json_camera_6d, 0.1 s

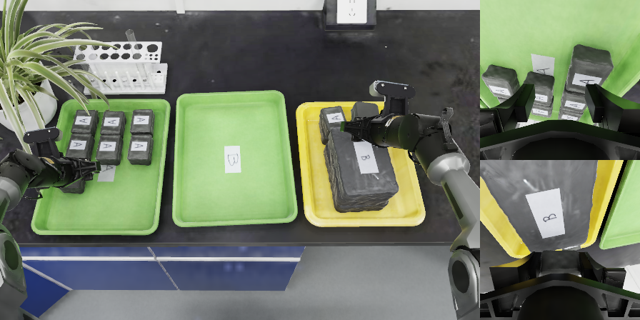R 272 -63 871, -11 -9 99, -99 -11 -12, 53. L -366 27 921, 10 2 99, -98 15 10, 62. Camera 896, -1 -48 -88
{"right": {"position": [0.272, -0.063, 0.871], "rotation": [-0.123, 0.990, 0.075, -0.986, -0.114, -0.124], "gripper": 0.053}, "left": {"position": [-0.366, 0.027, 0.921], "rotation": [0.148, 0.988, -0.036, -0.984, 0.151, 0.098], "gripper": 0.062}}

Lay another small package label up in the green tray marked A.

{"right": {"position": [0.231, -0.069, 0.857], "rotation": [-0.288, 0.957, 0.037, -0.930, -0.270, -0.248], "gripper": 0.011}, "left": {"position": [-0.326, 0.011, 0.918], "rotation": [0.323, 0.942, -0.086, -0.918, 0.335, 0.213], "gripper": 0.085}}
